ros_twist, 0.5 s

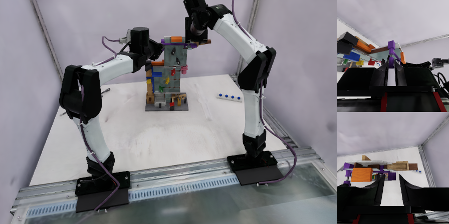R 428 -142 385, 86 -15 -48, -16 -99 2, 43. L 424 14 367, 92 -38 -11, -5 -39 92, 14. Camera -472 137 727, 76 -14 -63, -17 -98 0

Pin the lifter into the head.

right_twist: {linear: {x: -0.046, y: 0.001, z: 0.058}, angular: {x: 0.02, y: -0.03, z: 0.01}}
right_gripper: {position: 0.044}
left_twist: {linear: {x: 0.000, y: 0.000, z: 0.000}, angular: {x: 0.00, y: 0.00, z: 0.00}}
left_gripper: {position: 0.000}
